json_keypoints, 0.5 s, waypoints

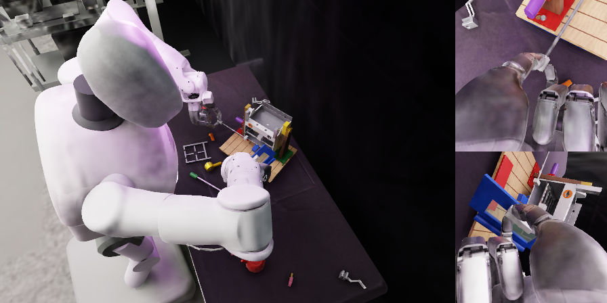R 427 -57 133, 2 74 -67, -52 58 63, 8, tips -44 -86 191, -43 -101 191, -27 -77 96, -7 -80 91, 11 -88 81. L 408 212 85, 72 -45 -54, -68 -29 -67, 6, tips -43 88 188, -44 103 189, -27 77 97, -6 80 92, 12 87 83. Camera 120 -559 1063, 22 52 -83, 92 -40 -1
{"right": {"points": [424.6, -146.7, 213.7, 434.4, -65.4, 124.8, 420.0, -49.5, 142.1], "thumb": [-44.3, -85.8, 190.7], "index": [-43.2, -100.5, 191.4], "middle": [-27.1, -77.3, 96.5], "ring": [-6.6, -79.8, 91.0], "little": [11.0, -88.0, 81.0]}, "left": {"points": [322.4, 265.1, 149.6, 399.5, 207.8, 76.5, 417.3, 215.3, 94.0], "thumb": [-42.6, 87.8, 187.6], "index": [-43.9, 102.5, 189.3], "middle": [-27.2, 77.1, 97.2], "ring": [-6.5, 80.5, 92.4], "little": [12.0, 87.3, 83.2]}}

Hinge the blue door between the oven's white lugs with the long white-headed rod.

{"right": {"points": [399.2, -125.4, 183.9, 440.2, -23.6, 134.4, 436.9, -15.5, 152.4], "thumb": [-44.4, -85.6, 190.8], "middle": [-27.0, -77.2, 96.6], "ring": [-6.6, -79.9, 90.9]}, "left": {"points": [322.5, 265.2, 149.7, 401.5, 208.7, 78.6, 415.2, 214.5, 92.0], "thumb": [-42.7, 87.5, 187.7], "index": [-44.1, 103.3, 189.7], "little": [12.0, 87.4, 83.1]}}
